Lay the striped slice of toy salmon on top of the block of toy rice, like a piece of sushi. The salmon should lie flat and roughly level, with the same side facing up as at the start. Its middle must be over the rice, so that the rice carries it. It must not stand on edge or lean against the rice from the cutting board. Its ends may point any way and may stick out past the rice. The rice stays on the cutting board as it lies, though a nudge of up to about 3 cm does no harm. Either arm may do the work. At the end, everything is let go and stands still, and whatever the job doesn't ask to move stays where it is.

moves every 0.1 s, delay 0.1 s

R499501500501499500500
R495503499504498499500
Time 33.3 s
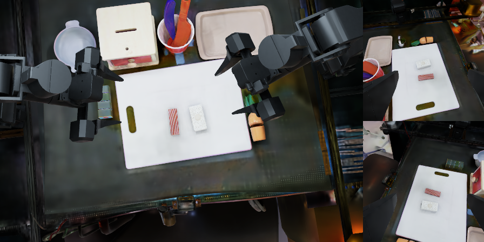C582 R524709294432567469461503592086 L468707290577564497498498400087

R490507498507496498500
R485511497511493497500
R481516495514489496500
R478520495516487495500
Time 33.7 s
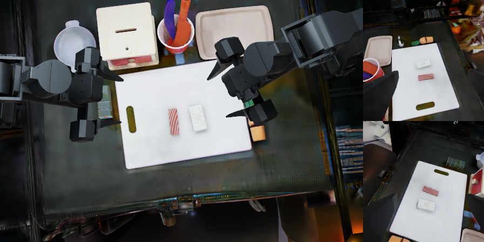C582 R519712293437573471454495588086 L468707290577564497498498400087

R475524495518485495500
R474529494519483493500
R473534494520481492500
R473537496519479492500
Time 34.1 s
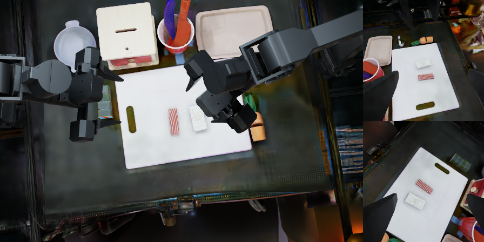C582 R510723291451584478434480573086 L468707290577564497498498400087

R475541496518477491500
R476543497517477490500
R479545498516476489500
R482546500514477489500
